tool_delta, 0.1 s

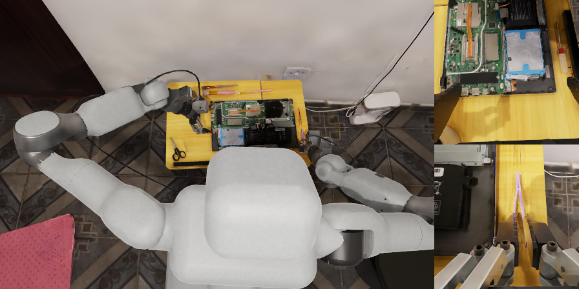R 360 1271 421, -3 82 57, 100 0 4, 12. L -25 1149 462, 57 82 2, 4 0 -100, 100. Camera 1285, 0 95 30, 100 0 0

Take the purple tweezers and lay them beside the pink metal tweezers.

R497499501500500500511 L500500500500500500501
